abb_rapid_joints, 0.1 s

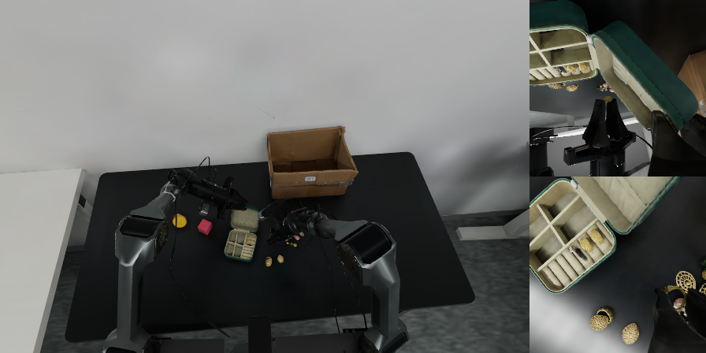R joints 30 116 -61 11 21 -17, 345 -80 57, 23 22 -95, 59 -80 -4, 21. L joints -10 137 -98 -60 64 -51, 430 35 110, -6 -78 -62, 96 -21 18, 18. Camera -80 -5 1050, 55 -4 -83, -5 -100 1
T_ROB_R: MoveAbsJ [29.6,115.7,-61.4,11.1,21.4,-16.5], vmax, fine, tool0;
T_ROB_R: g_MoveTo 21.2;
T_ROB_L: MoveAbsJ [-9.6,136.9,-97.5,-59.9,63.8,-51.3], vmax, fine, tool0;
T_ROB_L: g_MoveTo 17.9;

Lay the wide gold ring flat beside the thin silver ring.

T_ROB_R: MoveAbsJ [34.6,115.5,-62.6,-4.1,21.3,9.3], vmax, fine, tool0;
T_ROB_R: g_MoveTo 17.3;
T_ROB_L: g_MoveTo 16.4;
